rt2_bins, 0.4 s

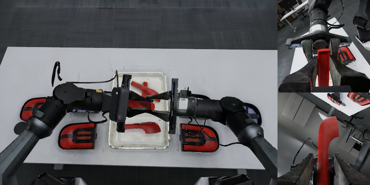R 228 -29 300, 16 97 -17, -86 5 -50, 35. L 213 -19 330, 5 -93 -36, -87 14 -48, 20. Camera 1 -2 856, 43 1 -90, 0 -100 -2

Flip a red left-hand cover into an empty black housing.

0 130 135 126 129 127 130 162 128 128 128 128 128 128 255
